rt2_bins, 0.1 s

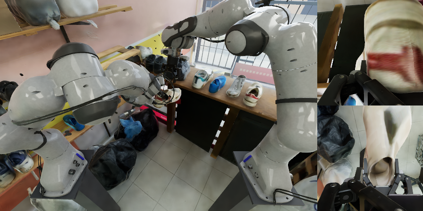R 508 -44 182, -28 18 -94, -67 -74 5, 89. L 461 -4 82, 39 -39 -83, 70 71 0, 73. Camera -331 -22 720, 74 5 -67, 3 -100 -4

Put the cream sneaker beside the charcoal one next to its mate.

0 128 128 128 128 128 128 0 128 128 128 128 128 128 121
